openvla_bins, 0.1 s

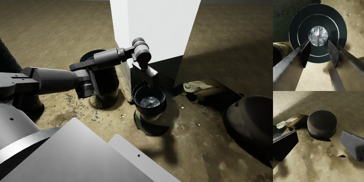R 648 209 467, 45 -5 89, 79 49 -37, 86. L 74 -34 794, 21 54 82, 64 56 -53, 34. Base. Head 35 50. Camera 939, 0 -65 -76

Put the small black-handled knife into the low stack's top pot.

128 128 128 128 128 128 255 128 128 128 128 128 128 103 128 128 128 128 128
